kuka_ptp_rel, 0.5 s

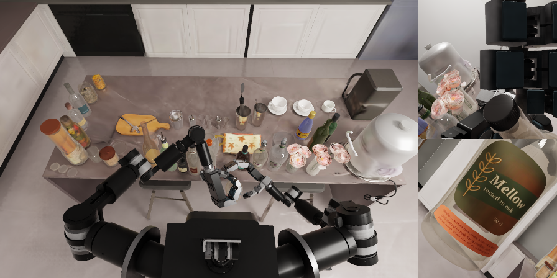R joints 123 -60 -150 -35 26 -75 91, 318 -105 208, -70 67 -25, -71 -70 7, 114, tips -112 -43 143, -161 -173 131, -135 -194 130, -108 -212 122. L joints -147 -87 -47 57 -85 -112 -11, 310 -84 312, 51 -84 -18, -86 -51 -5, 0, tips -115 72 125, -106 108 124, -53 85 95, -33 105 90. Camera -153 16 1364, 55 2 -83, 2 -100 -1

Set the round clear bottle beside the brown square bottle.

R: PTP_REL {A1 -15.95, A2 9.58, A3 13.94, A4 -12.30, A5 7.28, A6 1.32, A7 -11.86}
R: GRIP(113.5)
L: PTP_REL {A1 6.56, A2 3.35, A3 -3.01, A4 12.20, A5 3.54, A6 7.70, A7 -15.04}
